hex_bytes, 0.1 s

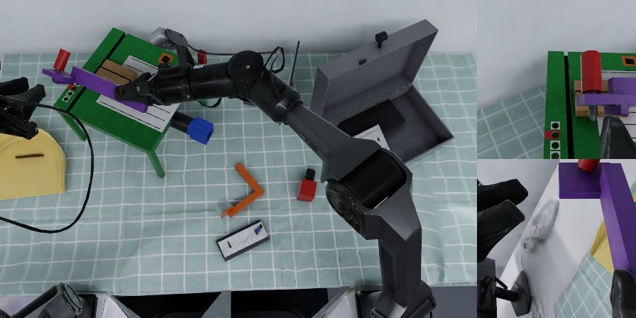R -182 586 358, -96 28 1, 24 82 52, 14. L -319 537 332, 39 41 82, 91 -2 -42, 25. Camera 847, 3 93 37, 100 -3 0

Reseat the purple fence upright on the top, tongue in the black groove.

80581580E79C804755FFF800800800800800800C19
